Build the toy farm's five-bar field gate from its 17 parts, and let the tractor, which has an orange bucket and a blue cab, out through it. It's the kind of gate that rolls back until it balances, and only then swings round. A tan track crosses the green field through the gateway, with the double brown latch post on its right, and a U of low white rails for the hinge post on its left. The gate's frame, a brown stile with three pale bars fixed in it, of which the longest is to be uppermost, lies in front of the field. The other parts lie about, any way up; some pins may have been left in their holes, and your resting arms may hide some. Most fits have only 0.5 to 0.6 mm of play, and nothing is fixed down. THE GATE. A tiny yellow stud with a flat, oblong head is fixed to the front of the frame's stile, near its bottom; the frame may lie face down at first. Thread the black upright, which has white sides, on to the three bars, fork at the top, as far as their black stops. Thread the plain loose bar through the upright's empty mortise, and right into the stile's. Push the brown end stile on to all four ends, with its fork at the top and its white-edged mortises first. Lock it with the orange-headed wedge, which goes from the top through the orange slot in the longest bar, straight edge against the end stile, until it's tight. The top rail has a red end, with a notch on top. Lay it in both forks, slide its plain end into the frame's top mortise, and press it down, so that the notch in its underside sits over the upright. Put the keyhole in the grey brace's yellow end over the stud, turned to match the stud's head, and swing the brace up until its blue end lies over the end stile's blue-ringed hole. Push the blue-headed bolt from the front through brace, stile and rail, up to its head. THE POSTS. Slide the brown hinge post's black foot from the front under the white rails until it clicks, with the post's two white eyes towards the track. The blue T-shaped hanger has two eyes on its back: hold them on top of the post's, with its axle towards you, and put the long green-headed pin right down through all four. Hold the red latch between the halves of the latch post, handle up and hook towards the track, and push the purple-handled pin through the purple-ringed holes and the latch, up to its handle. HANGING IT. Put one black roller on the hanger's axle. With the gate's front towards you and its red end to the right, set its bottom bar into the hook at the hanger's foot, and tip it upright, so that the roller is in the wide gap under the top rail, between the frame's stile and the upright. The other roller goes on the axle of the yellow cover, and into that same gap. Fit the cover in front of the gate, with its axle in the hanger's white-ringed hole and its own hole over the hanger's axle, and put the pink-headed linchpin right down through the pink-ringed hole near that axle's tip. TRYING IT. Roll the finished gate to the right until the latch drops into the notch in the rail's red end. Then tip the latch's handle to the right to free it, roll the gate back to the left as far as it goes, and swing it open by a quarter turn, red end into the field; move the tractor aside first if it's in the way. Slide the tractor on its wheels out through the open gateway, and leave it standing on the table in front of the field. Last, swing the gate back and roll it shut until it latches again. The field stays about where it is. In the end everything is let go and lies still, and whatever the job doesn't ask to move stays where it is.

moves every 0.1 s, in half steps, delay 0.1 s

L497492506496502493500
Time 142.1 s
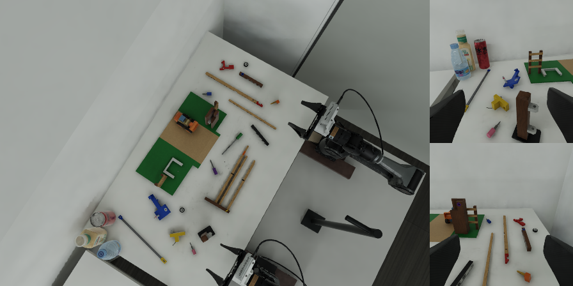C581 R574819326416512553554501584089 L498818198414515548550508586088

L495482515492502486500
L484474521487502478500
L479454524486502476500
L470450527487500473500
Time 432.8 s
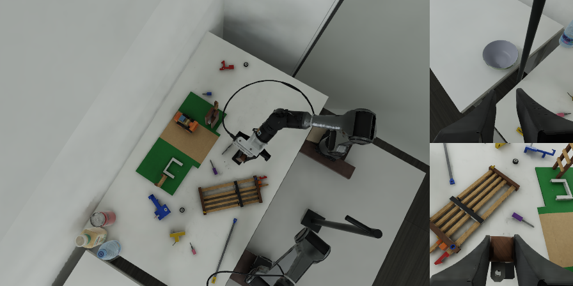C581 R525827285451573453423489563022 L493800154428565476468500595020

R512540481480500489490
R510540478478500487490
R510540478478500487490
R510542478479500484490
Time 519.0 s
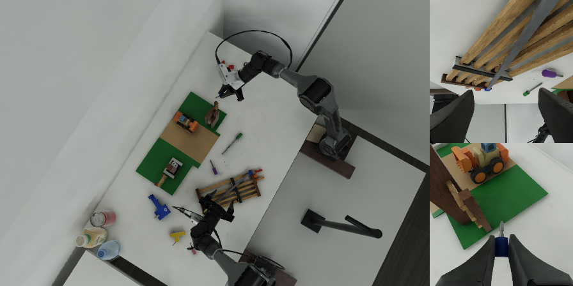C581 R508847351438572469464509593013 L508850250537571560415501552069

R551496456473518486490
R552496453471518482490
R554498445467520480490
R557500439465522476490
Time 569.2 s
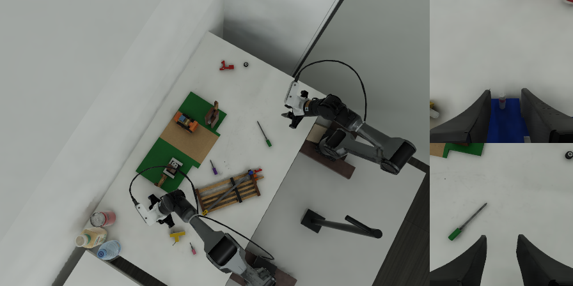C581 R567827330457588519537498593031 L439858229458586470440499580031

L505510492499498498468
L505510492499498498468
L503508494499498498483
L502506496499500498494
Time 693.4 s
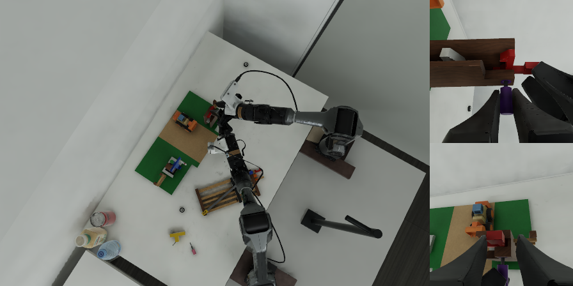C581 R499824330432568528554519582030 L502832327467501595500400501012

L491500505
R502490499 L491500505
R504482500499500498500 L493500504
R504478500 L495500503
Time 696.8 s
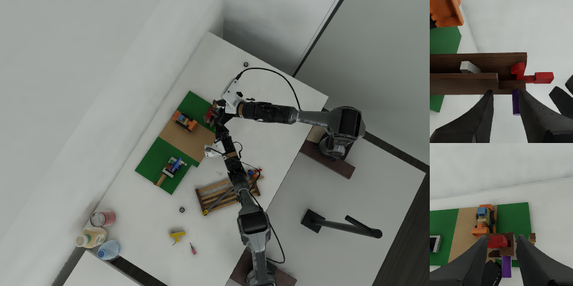C581 R500817330433569528554519582030 L499836324465504594499400504026

L536472486506504503500
L533472490506504503500
L529474494508504505500
L526476496508502505500
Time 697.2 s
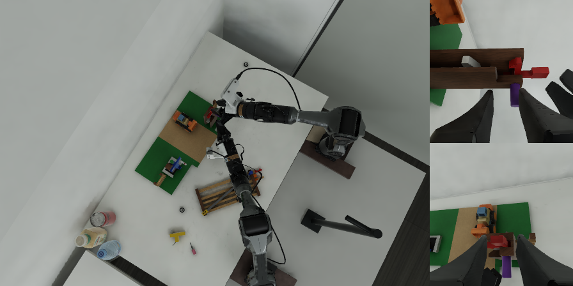C581 R500817330433569528554519582030 L501835322465504594499400504026

L524478497506502503500
L522478498506502503500
L523478500506504503500
L519482501506504503500
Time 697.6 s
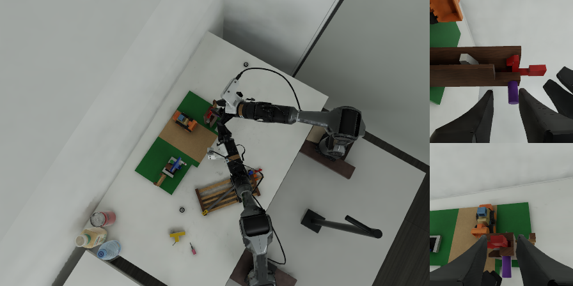C581 R500817330433569528554519582030 L502834322465502594499400502026

L512488500
L506496499
hold
hold
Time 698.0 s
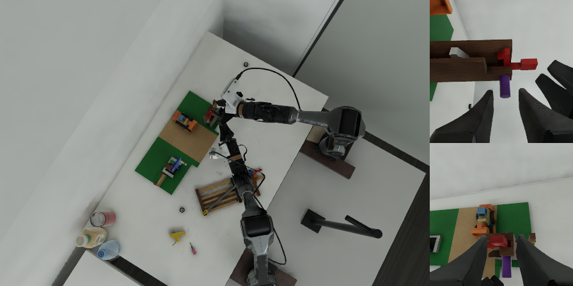C581 R500817330433569528554519582030 L503832322466500594500400500026

hold
hold
R507496519500504496514 L516492491496504500517
R512492540500508493514 L528486481491508501517
R521500564501512490507 L524484477483510503509
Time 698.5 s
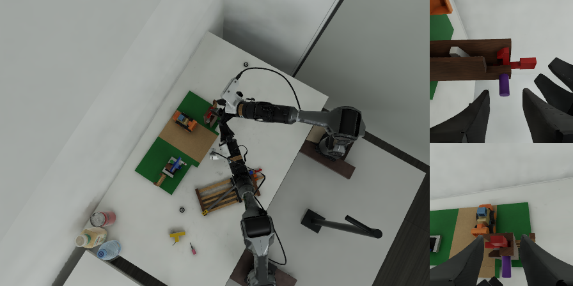C581 R500817331433569528554519582040 L504831321467500594500400500038

R529512581502516487500 L510490478475512505500
R527520574501516486500 L499500482473510505500
R529528573501516486500 L489514481469508507500
R533534576498516485500 L480524477467506508500
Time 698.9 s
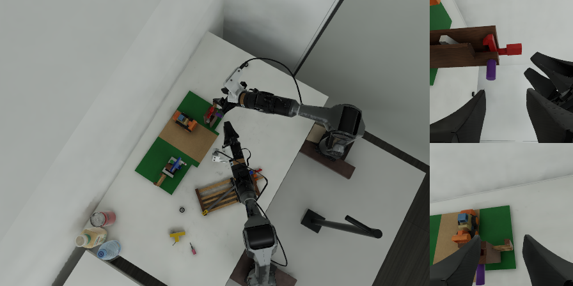C581 R504816341439572533561515578044 L508827318474508596503400509043

R538536584498518485500 L477532472466506509500
R529530562499514487500 L481530479474504506500
R532532558499512487500 L479532475474504506500
R537534562499514487500 L478534471471502506500
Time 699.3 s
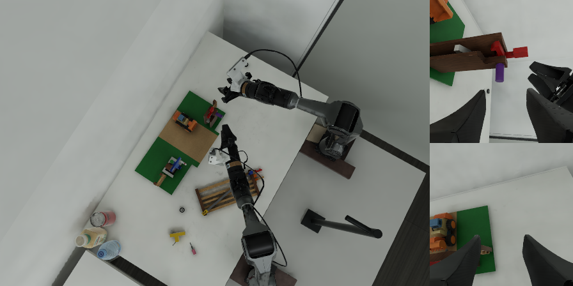C581 R508819352446576538568512573044 L506828314477520595508403523043

R546540578498516485500 L471540463466502506500
R536534558497514488500 L477536472474500504500
R540534556496512486500 L474540467473498505500
R545538557496514486500 L470546462470498504500
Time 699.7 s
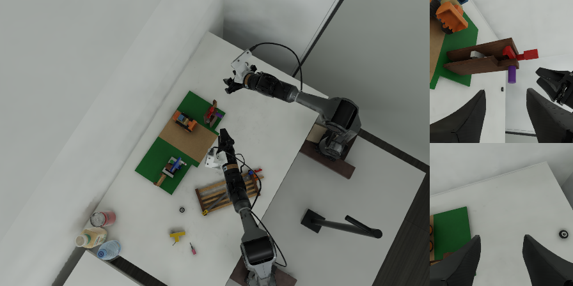C581 R514823362453578541573508568044 L504830310478531593514407534043

R554544568495516484500 L465550453465498507500
R542538552496514489500 L470544462473498505500
R546540550496512486500 L468546458470496504500
R548544550496512486500 L465552453468494505500
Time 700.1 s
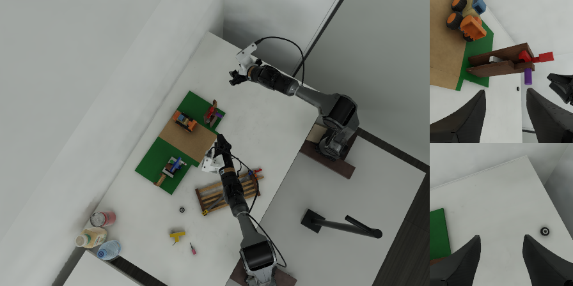C581 R520827370460581543578505562044 L501833304478541588519413545043

R561552560495514484500 L459556443464494505500
R551544547496512486500 L467552452470494504500
R549552543496512486500 L464550447468494505500
R551564544495510487500 L460550440466492506500
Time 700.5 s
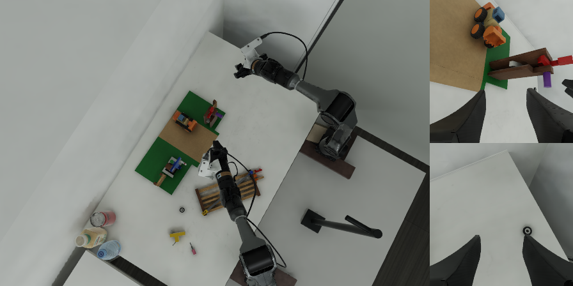C581 R526831378467583545582502557044 L497837298475550583523420556043

R557574550495512487500 L455554431462490506500
R547582544496510489500 L451556420457490509500
R533586536496510493500 L451558413454492509500
R524576525497506495500 L457554419457492506500
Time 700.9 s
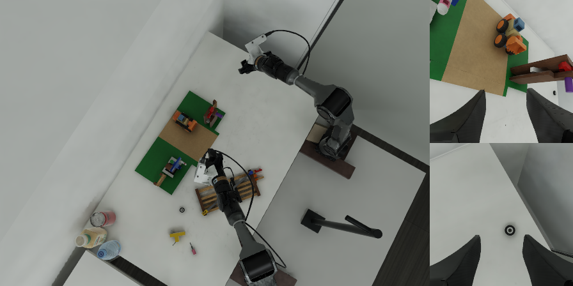C581 R532841385473585545585499552044 L491839289470560574526430567043

R515566521498506497500 L461556414456494505500
R508556521 L461558407454494504500
R504546519 L466556411456494500500
R505532513 L469556404455492499500
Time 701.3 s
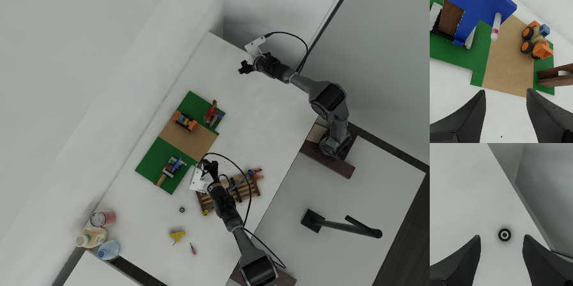C581 R533850388475586545586499551044 L485842278464569563530445578043

R508516509 L472554398455492499500
R509506507 L475552403455492499500
R509504507 L473550400453494500500
R510504506 L470550394453492500500
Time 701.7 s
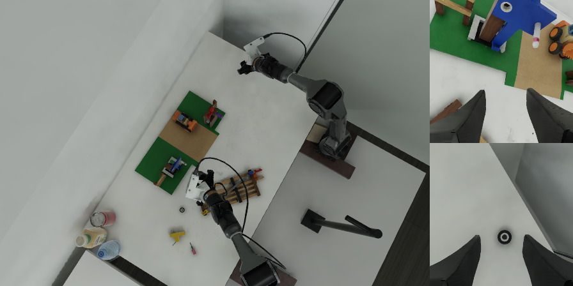C581 R533852389475586544586499551044 L481843268461576552530457585043

R510506506 L472550393453492500500
R509506504 L472548389452488498500
R505506501 L471548385451488499500
R504504500 L474546385452486498500
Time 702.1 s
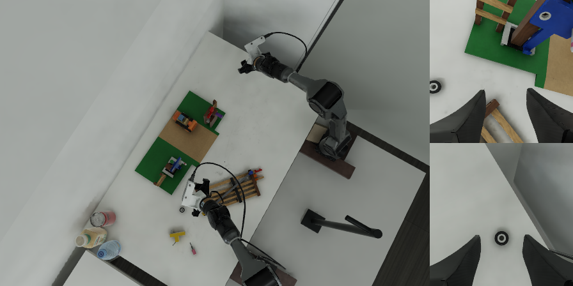C581 R533852390476586545587498550044 L476844255456581538530473592043

R503504498 L476548391454486497500
L479548401457486498500
L484548410460488496500
L488546417465488495500
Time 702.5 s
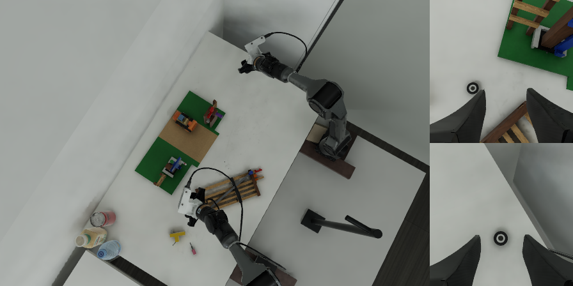C581 R534853390476586545587498550044 L471844245452583526529486595043

L491544426468486493500
L492548440473488493500
L493552448474488492500
L493556453476490491500
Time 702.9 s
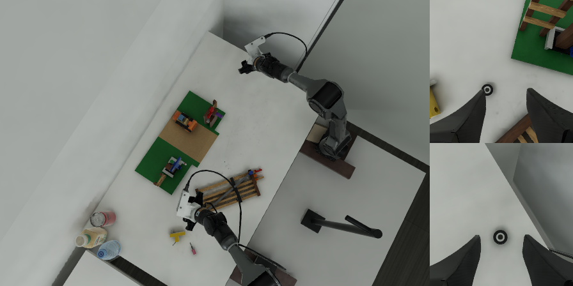C581 R534853389476586545587498550044 L469845241450584522528491596043

L492562456476490491500
L493564460478490490500
L493562460478490490500
L496556458478490490500
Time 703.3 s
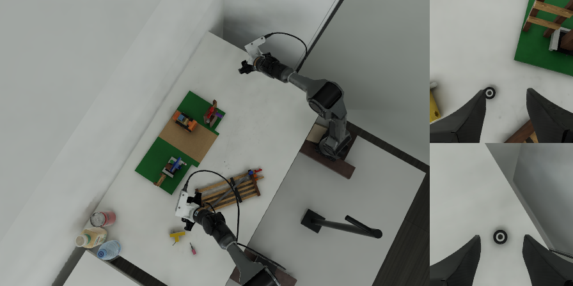C581 R534853389476586545587498550044 L468847241449584521527492596043

L499550459479490492500
L501546458479490492500
L501546458479490492500
L502548457478490490500
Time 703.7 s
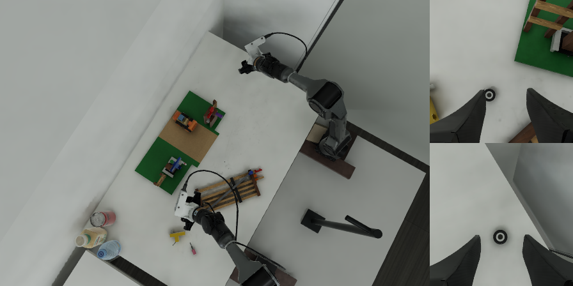C581 R534853389476586545587498550044 L467847241449583522527492596043

L502546457478490490500
L503538459481492491500
L503524466484494493500
L503514477489496497500
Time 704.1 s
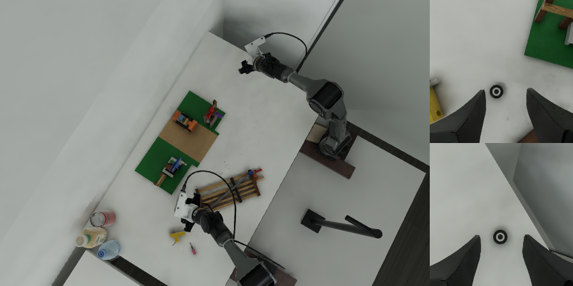C581 R534853389476586545587498550044 L467852238451586515525497597043

L502508487495496499500
L501504495
hold
hold
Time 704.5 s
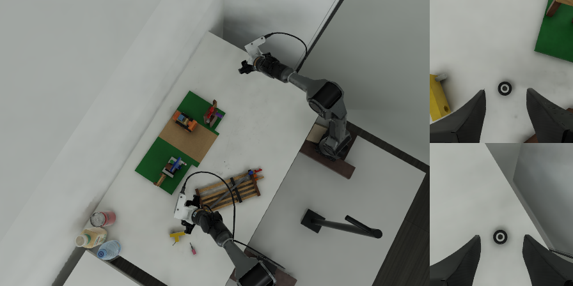C581 R534853389476586545587498550044 L467853235452587512523500597043

hold
L497512502499502498486
L490524503499502498486
L490520503500502500492
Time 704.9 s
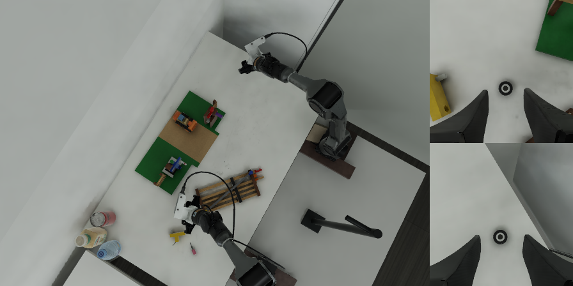C581 R534853389476586545587498550044 L467854235452587511523501597033

L488518507
L487516510
L489518509
L491514508
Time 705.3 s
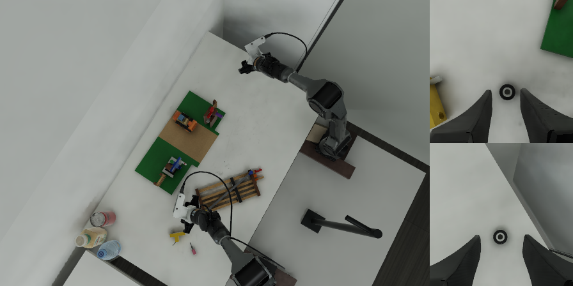C581 R534853389476586545587498550044 L466858235452587510523502597029

L491512505
L491512505
L491514505
L491512505
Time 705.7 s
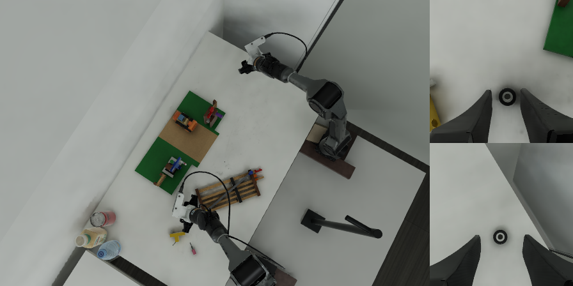C581 R534853389476586545587498550044 L465861236452587510524501597029

L494506506
L498502504
L498498504
hold
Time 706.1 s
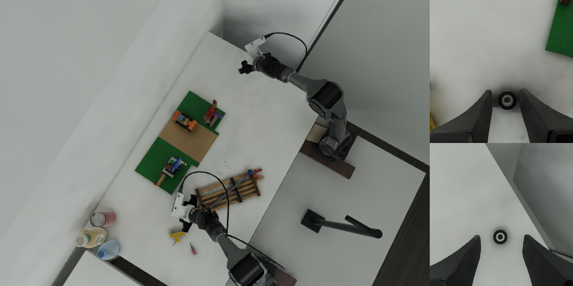C581 R534853389476586545587498550044 L464862236452587511524501597029

hold
hold
L499500503
hold
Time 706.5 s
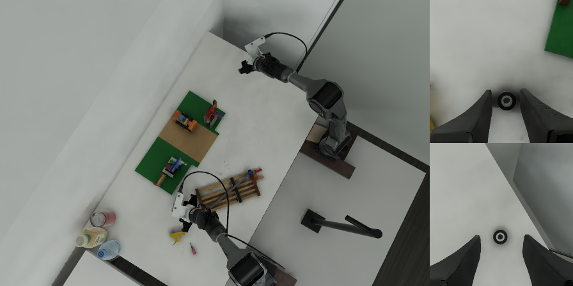C581 R534853389476586545587498550044 L464862236452587511524501597029

hold
hold
hold
hold
L500502500499500498470
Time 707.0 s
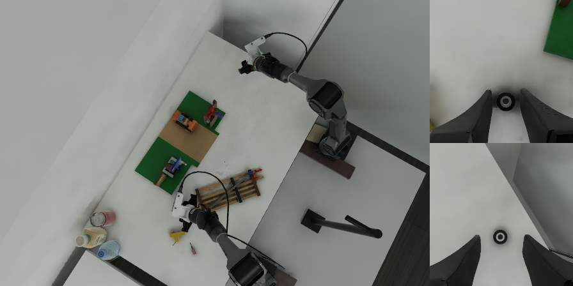C581 R534853389476586545587498550044 L464862236452587512524500597029

L500502500499502498470
L500502500499502498481
L500500500499500498481
L500500500500498500481
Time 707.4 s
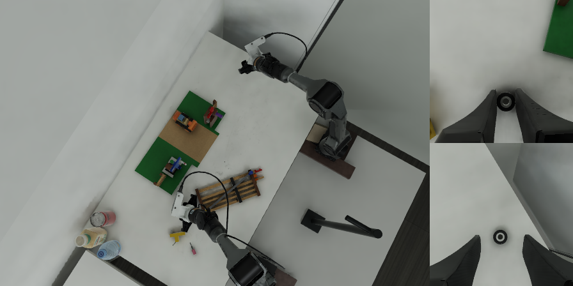C581 R534853389476586545587498550044 L464862236452587512525501597019

hold
hold
hold
hold
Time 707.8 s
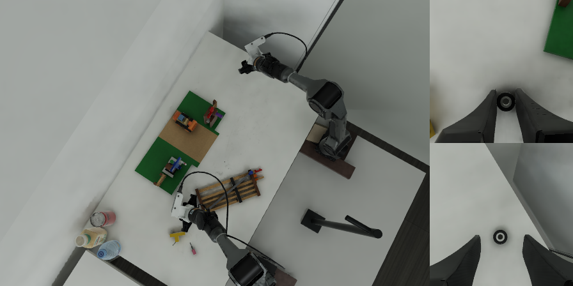C581 R534853389476586545587498550044 L464862236453587512524500597019

L500486496497500499490
L500470493495500499490
L501448497489510502490
L500426504486520508490
L498432513487526510490
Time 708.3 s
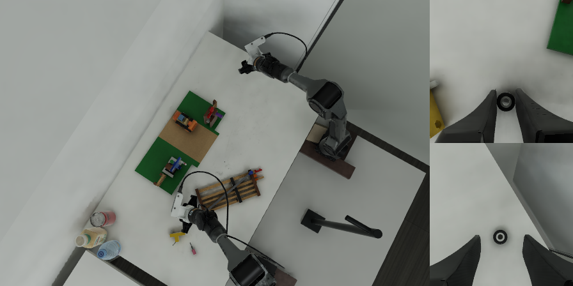C581 R534853389476586545587498550044 L464860235454588508526505597019

L499448514487526510490
L499464514487524510490
L500468512487524510490
L499468514484532512490
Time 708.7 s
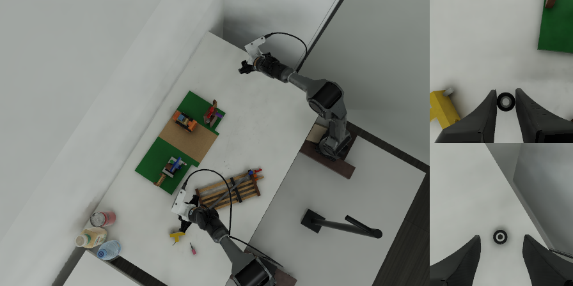C581 R534853389476586545587498550044 L465854235452588506537514592019

L497464515479540512490
L498464517476544514490
L498466517474544515490
L498468517472544516490
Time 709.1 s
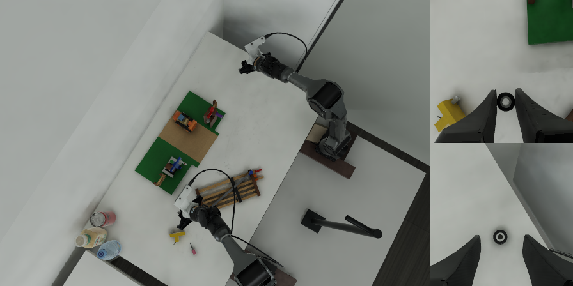C581 R534853389476586545587498550044 L465852236451587505551524583019

L498468517472546516490
L498470517472546516490
L498470517472544516490
L497472518472544516490
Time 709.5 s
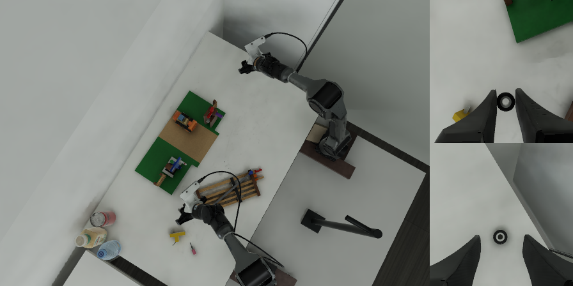C581 R534853389476586545587498550044 L466851239447585503568540561019

L497472518472544516490
L496474516470544516490
L497476515470544516490
L498478517470544516490
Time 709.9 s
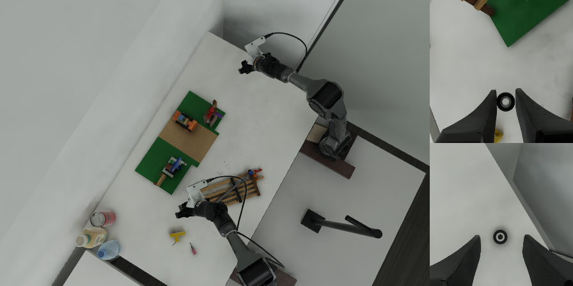C581 R534853389476586545587498550044 L467849241443582503577552536019

L498480517470542516490
L498482517468542517490
L497482515468542517490
L496480516466542518490
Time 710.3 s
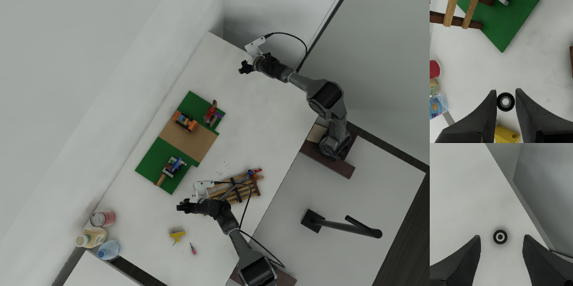C581 R534853389476586545587498550044 L468848243439579504579560509019

L496480516466542518490
L497482518466540518490
L497480518467540519490
L497478518467540519490
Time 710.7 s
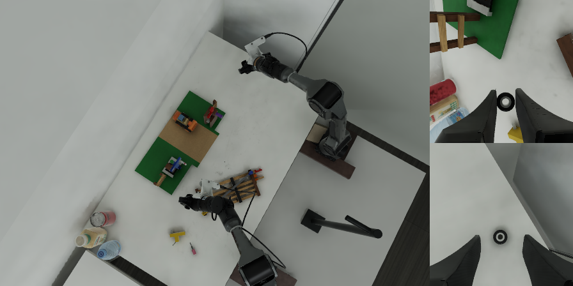C581 R534853389476586545587498550044 L469847246436576505574564481019

L497478518467540519490
L498480517465540519490
L498480517465538519490
L498478517466538520490
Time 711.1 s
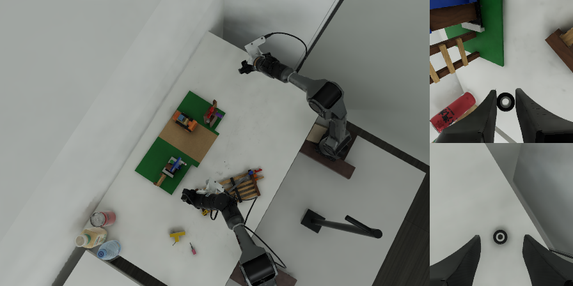C581 R534853389476586545587498550044 L470847249432573507564564458019

L498476517467538522490
L498474520467538522490
L498476517465538523490
L498478517463538524490
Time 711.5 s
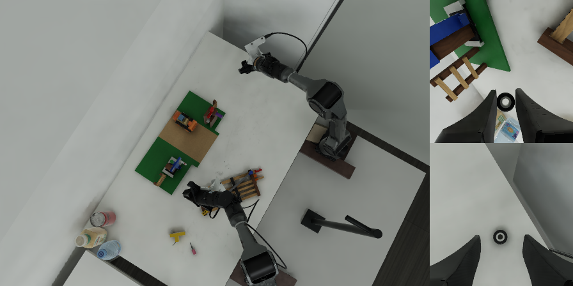C581 R534853389476586545587498550044 L471846253429569511546558432019

L498476517463536524490
L500476516463536524490
L500476516463536524490
L499474519464534526490
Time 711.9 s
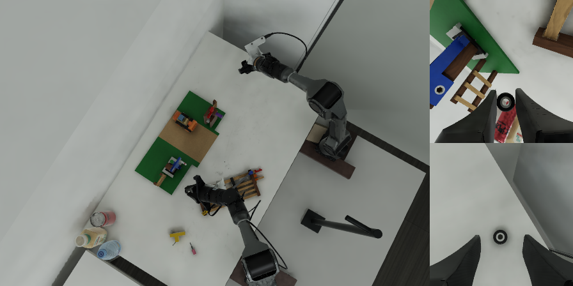C581 R534853389476586545587498550044 L473846257426566515524547415019

L499474519465534527490
L501472521465534527490
L499470522466534529490
L501470521464534530490
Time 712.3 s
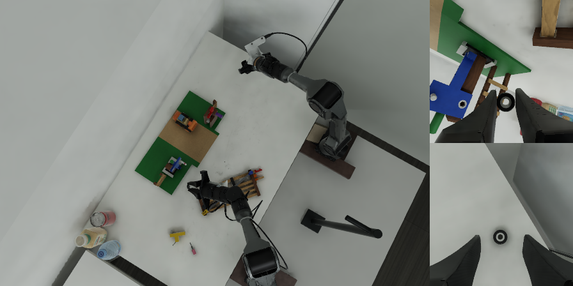C581 R534853389476586545587498550044 L475846261424562520502532405019

L501468521464534530490
L501468521465534532490
L502468522465532532490
L502466522466532534490
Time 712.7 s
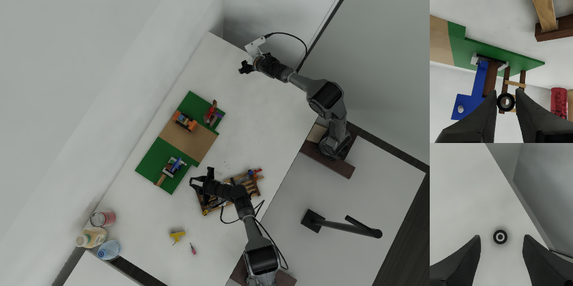C581 R534853389476586545587498550044 L477845265423558526479514403019

L502466522466532534490
L501464525467532535490
L501464525467530535490
L499462526470528536490
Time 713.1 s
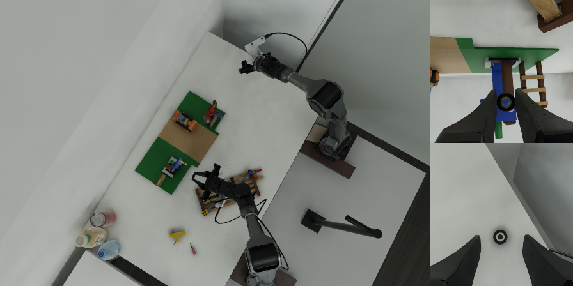C581 R534853389476586545587498550044 L480845269423555532459495409019

L496460525475524533490
L491460517484516528490
L482460513493508523490
L476462510497502518490
